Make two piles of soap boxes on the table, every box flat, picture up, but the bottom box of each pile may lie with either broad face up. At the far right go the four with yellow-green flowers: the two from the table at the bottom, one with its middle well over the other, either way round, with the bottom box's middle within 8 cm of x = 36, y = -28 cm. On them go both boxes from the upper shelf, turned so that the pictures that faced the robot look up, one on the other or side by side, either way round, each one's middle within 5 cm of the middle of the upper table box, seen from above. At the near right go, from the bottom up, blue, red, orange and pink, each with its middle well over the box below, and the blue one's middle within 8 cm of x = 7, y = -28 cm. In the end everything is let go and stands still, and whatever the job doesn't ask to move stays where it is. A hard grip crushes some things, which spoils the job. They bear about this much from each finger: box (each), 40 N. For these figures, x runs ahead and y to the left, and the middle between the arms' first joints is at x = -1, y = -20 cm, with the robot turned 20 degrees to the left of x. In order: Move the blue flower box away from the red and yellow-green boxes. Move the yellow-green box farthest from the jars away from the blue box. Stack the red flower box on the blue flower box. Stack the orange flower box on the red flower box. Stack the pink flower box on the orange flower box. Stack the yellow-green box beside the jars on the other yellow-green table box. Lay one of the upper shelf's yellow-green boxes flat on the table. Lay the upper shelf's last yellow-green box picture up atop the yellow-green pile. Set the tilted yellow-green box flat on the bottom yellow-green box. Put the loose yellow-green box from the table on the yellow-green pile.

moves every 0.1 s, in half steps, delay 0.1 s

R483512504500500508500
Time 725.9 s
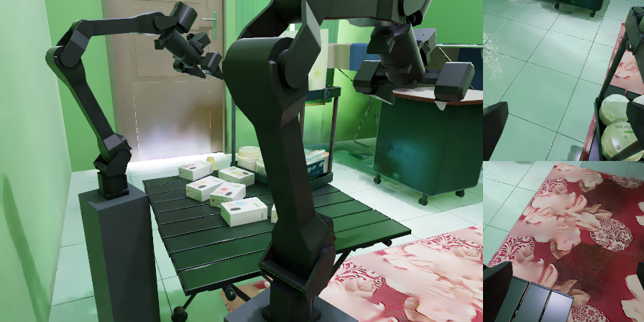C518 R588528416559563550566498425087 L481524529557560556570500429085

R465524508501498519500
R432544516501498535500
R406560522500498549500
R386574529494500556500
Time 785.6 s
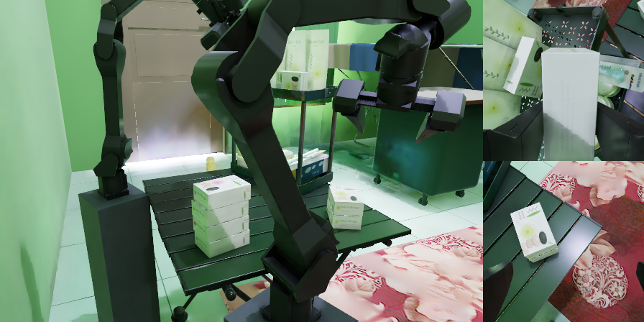C518 R569540400525580554587506451087 L508501476569570520470552420031

L548546405425460469500
L562570425425456471500
L568584435425456471500
L571596446424458473500
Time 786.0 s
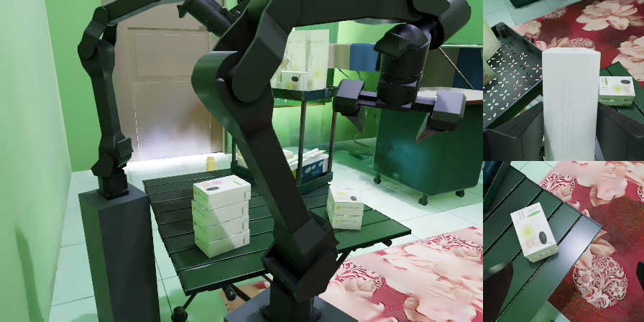C518 R569540400525580554587506451087 L519512457579560508504508400031

L572598452426460473500
L574596452424462475500
L573596454421464476500
L573600454421466478500
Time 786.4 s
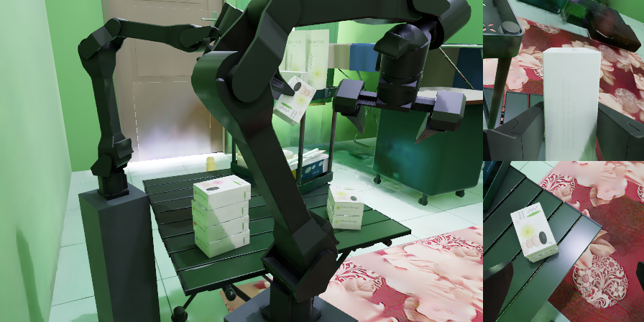C518 R569540400525580554587506451087 L533532447588548504528455415031

L574600452419468478500
L573600454417470477500
L574600452415472479500
L564600460426478482500
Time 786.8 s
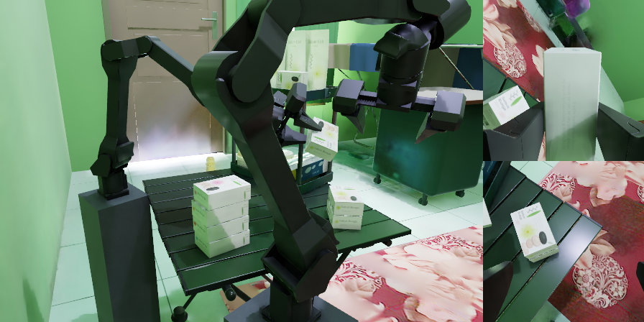C518 R569540400525580554587506451087 L548552438594535501532414461031

L552596466438484484500
L530576481467492492500
L512554493486496497500
L504526499
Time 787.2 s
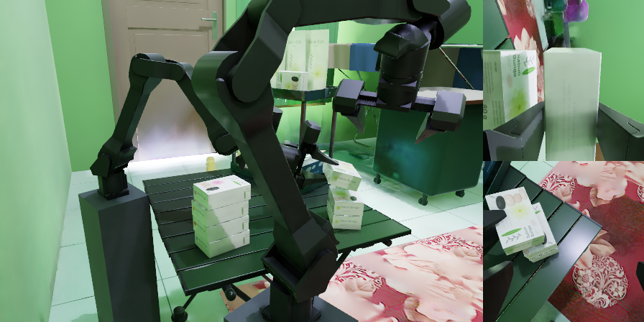C518 R569540400525580554587506451087 L556570432596527500527404497031

L502508500
hold
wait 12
L499506496498500491500
L499512496496498483500
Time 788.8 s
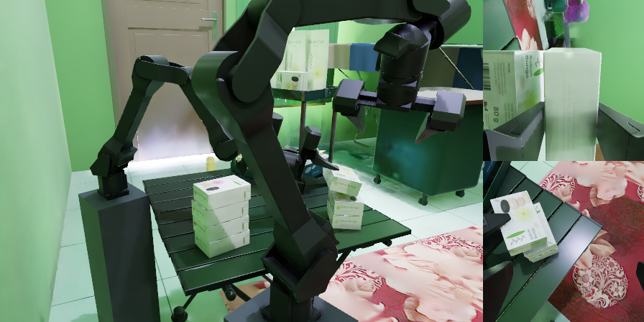C518 R569540400525580554587506451087 L557572432597526500526403498031

L499518498496496484500
L500518500498498493500
L502510500
L500506500
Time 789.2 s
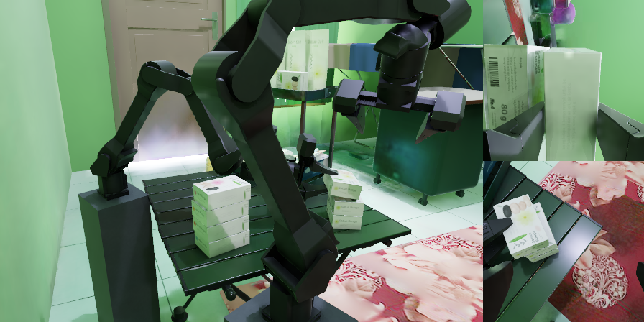C518 R569540400525580554587506451087 L557574431598518501518402500031

hold
hold
L500502500500500500538
L500500502500498500538
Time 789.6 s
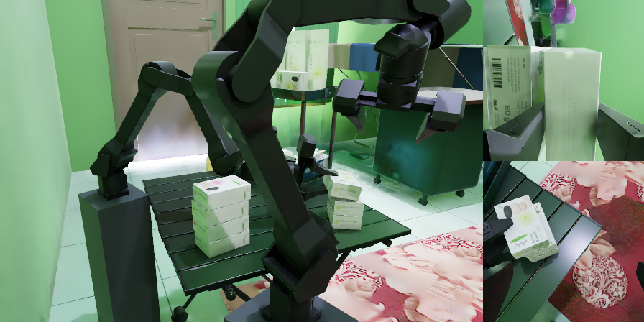C518 R569540400525580554587506451087 L557575431598518501518402500036

L500498500500500500527
L500508502501500502506
L498516500
L498516500
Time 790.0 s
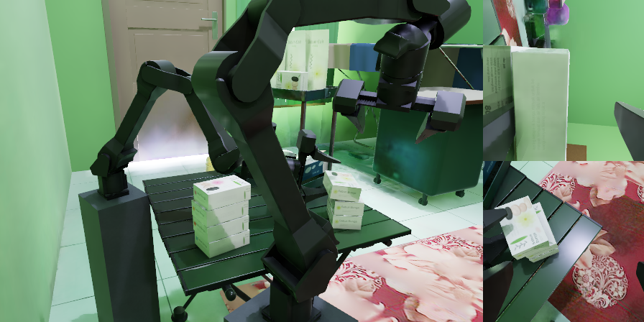C518 R569540400525580554587506451087 L557572431599515502515401501067

L498514501
L498516501
L498514501
L498514500
L498516501
L498516500
L498516501
L498514501
L498514501
L498516501
L475514502
L452514500
L440512500
L441512498
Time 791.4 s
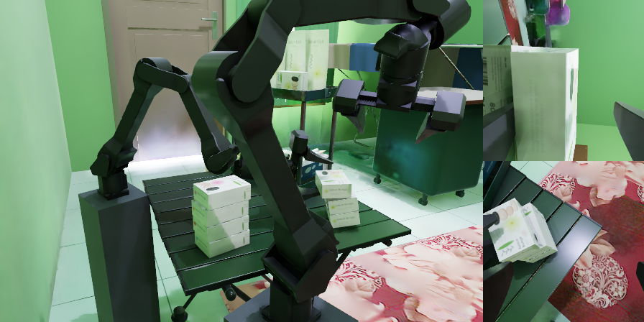C518 R569540400525580554587506451087 L552572432599515502515401500067

L465510500
L490504500
hold
hold
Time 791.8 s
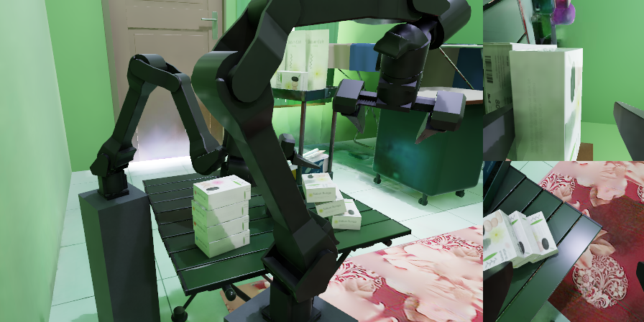C518 R569540400525580554587506451087 L546575431598518501518402499067

hold
hold
L494488507512502503494
L490472514525504506494
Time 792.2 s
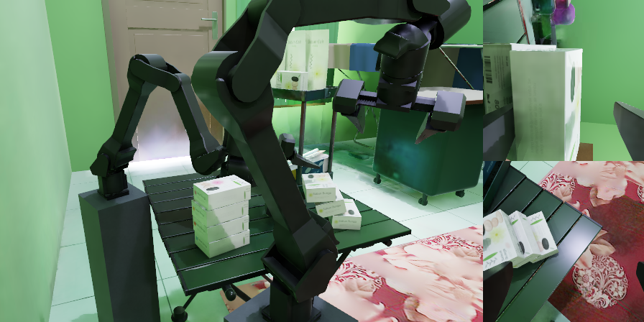C518 R569540400525580554587506451087 L545574431598518501518402499066

L480446532552508515494
L473426543571512522500
L468408552582516525500
L466404553586520526500
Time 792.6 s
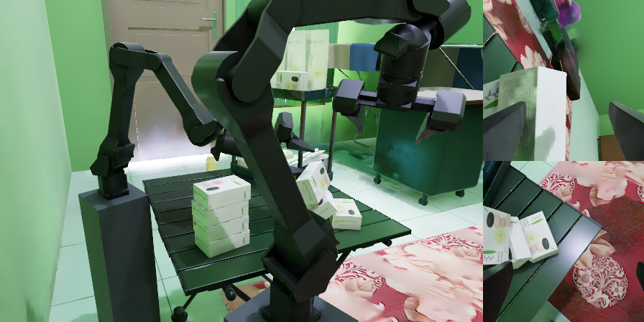C518 R569540400525580554587506451087 L541562438596528503527412461059

L465400557586524528500
L463400557585528532500
L463400559584532533500
L464402561582534533500
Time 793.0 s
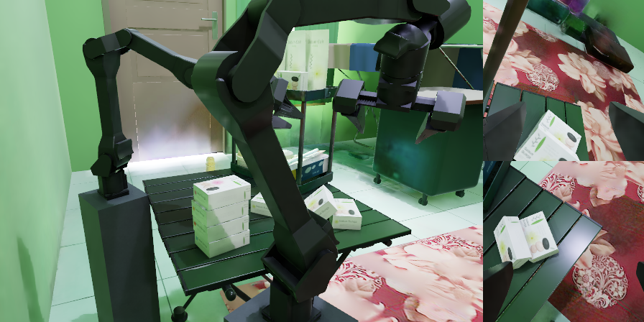C518 R569540400525580554587506451087 L535541449589544507529456415059

L467406566581536532500
L468410568581538532500
L470420577578542534500
L476428581578544536500
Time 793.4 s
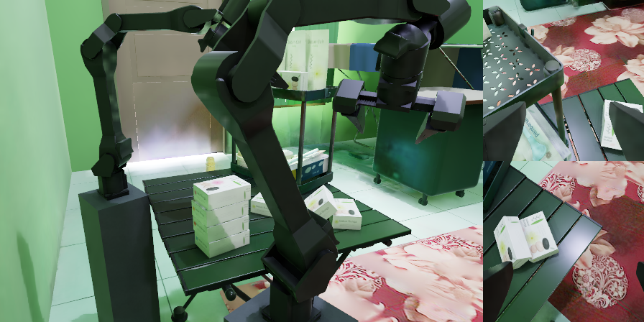C518 R569540400525580554587506451087 L528522463580558514507513401059

L482442590576544535500
L486452598576546533500
L494470606572544532500
L501484605566544531500
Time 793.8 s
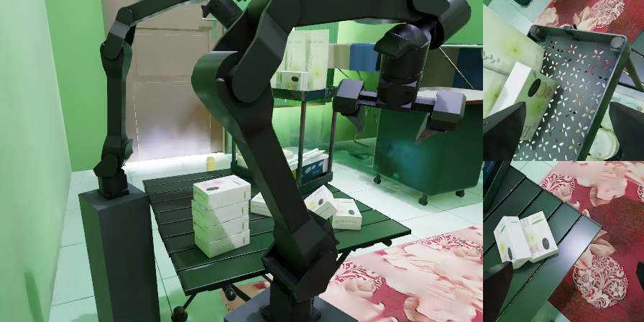C518 R569540400525580554587506451087 L525510481571567523470558424059

L502496581548532522500
L504502557533522515500
L504502524515510506500
L502500509506504501500
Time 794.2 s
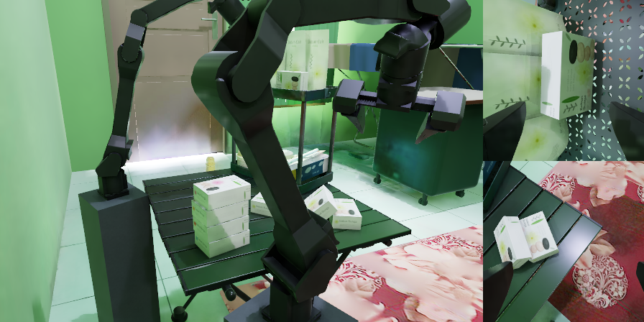C518 R569540400525580554587506451087 L525509496566569530447571453059

hold
hold
hold
L509512504498500501500
L518522509
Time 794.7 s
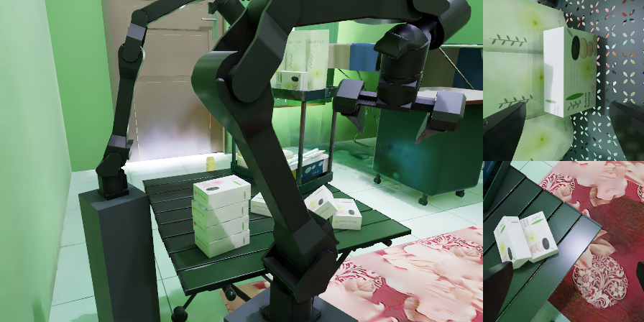C518 R569540400525580554587506451087 L526509496566569530447571455059

L535538515497498505500
L547548518494500509500
L543544517495500505500
L533538515
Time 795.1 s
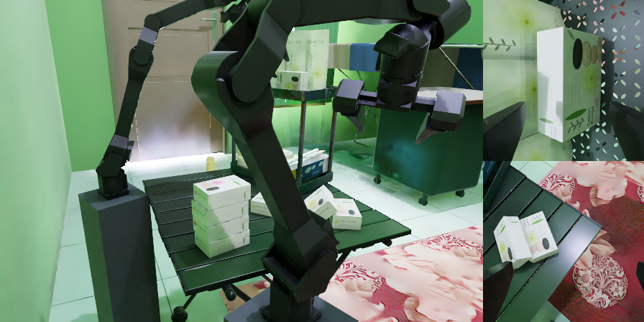C518 R569540400525580554587506451087 L533517499564572528444568452059

L525528508
L517522506
L511518505
L509514504
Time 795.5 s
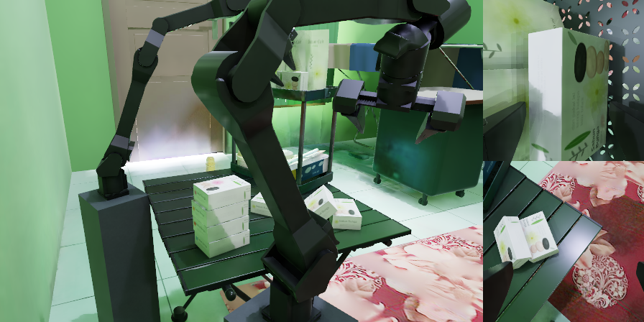C518 R569540400525580554587506451086 L537522501564572527444568452059

L499510498
L490506489
L484504488
L484504488
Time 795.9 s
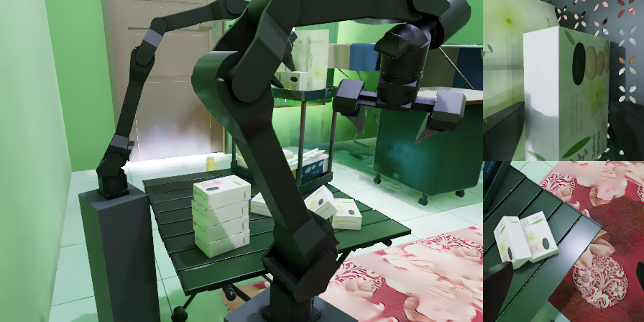C518 R569540400525580554587506451086 L537523500564572527445568452060

L495508497
L506512501
L505510503
L502506500
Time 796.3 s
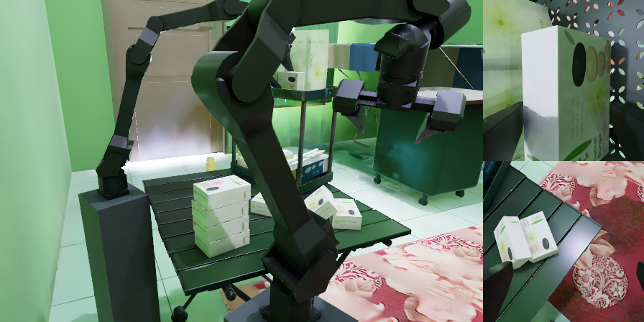C518 R569540400525580554587506451086 L536524499564571528445568452060

hold
hold
L500502500500500502494
L500502500500500502494
L502500499500500500487
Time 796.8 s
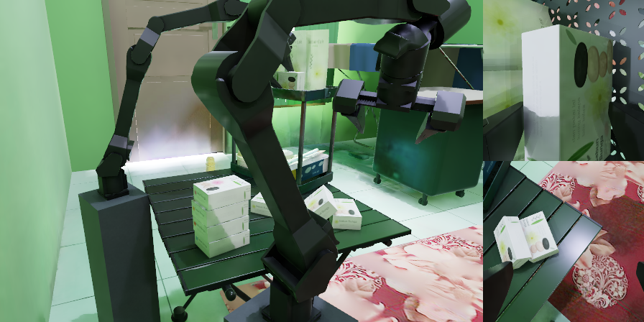C518 R569540400525580554587506451086 L536524499564571528445568452057

L500504502500500502487
L500504500500500502494
L500504500500500502487
L500506500500500502487
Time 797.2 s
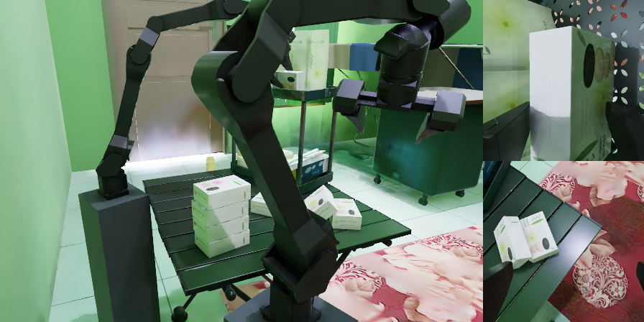C518 R569540400525580554587506451086 L536523499565571528445569452050

L500506500500500502494
L500508500500500502487
L502506500500500502494
L502506500500500502494
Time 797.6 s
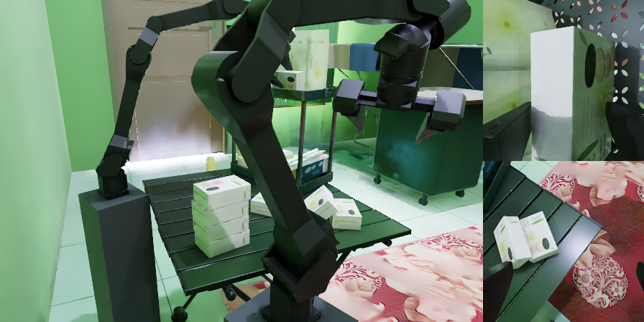C518 R569540400525580554587506451086 L536523499565571528446569452048

L500506500500500502494
L500508502500500502504
L500508500
L500508500
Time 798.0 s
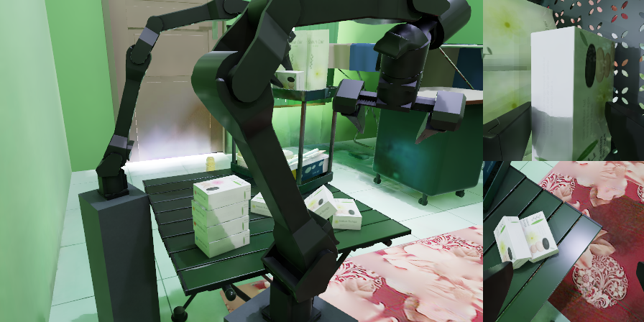C518 R569540400525580554587506451086 L536523499565571528446569452048

L501508502
L495506497
L489502493
L486502490
L484500488
